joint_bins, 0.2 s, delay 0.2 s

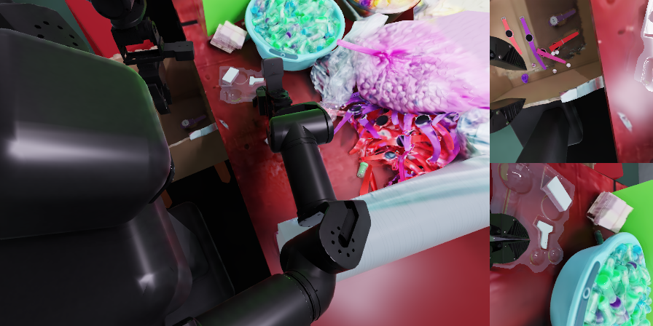R joints -68 -1 88 -74 -62 33 3, 439 283 18, 19 75 -63, 97 -24 0, 0. L joints -50 115 -74 -139 97 56 -3, 152 360 19, -3 -28 -96, -35 -90 28, 41. Camera 153 -173 751, 16 33 -93, 90 -44 0

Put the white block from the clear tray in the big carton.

128 128 128 128 128 128 128 1 141 102 156 163 198 142 202 109
